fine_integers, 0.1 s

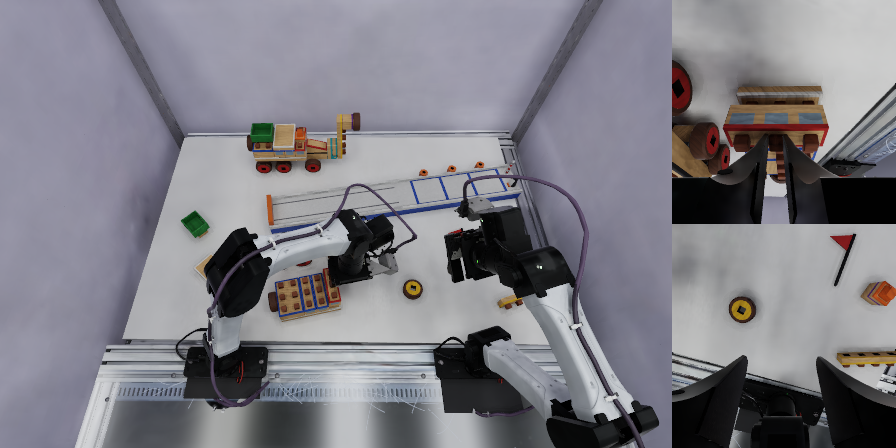R 177 -255 198, 56 15 -82, 27 -96 2, 66. L 185 37 74, 0 2 -100, -98 -20 0, 13. Camera -173 15 960, 51 2 -86, 1 -100 -2
17731,-25464,19759,-29004,-4136,-9268,6568,18473,3709,7450,-24229,19780,231,1320

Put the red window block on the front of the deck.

17734,-25465,19778,-29006,-4129,-9273,6648,18008,3781,8182,-24851,19919,-1007,0
